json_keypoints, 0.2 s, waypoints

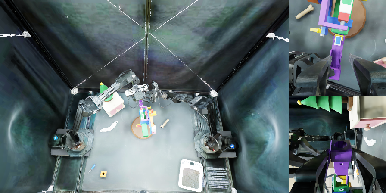R 298 27 168, -15 99 1, -3 1 -100, 35. L 254 40 218, -37 -21 -90, -36 93 -6, 30. Camera -217 19 1256, 44 -1 -90, 1 -100 2
{"right": {"points": [315.3, -92.0, 166.9, 298.6, 26.6, 195.8, 297.0, 26.9, 140.3]}, "left": {"points": [299.4, 64.4, 326.1, 245.6, 62.8, 216.0, 263.3, 16.6, 219.2]}}

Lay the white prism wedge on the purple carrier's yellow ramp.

{"right": {"points": [310.5, -93.2, 169.9, 293.9, 25.7, 179.7, 293.4, 25.6, 159.7]}, "left": {"points": [299.7, 64.4, 325.6, 245.6, 62.7, 215.6, 263.4, 16.2, 218.9]}}
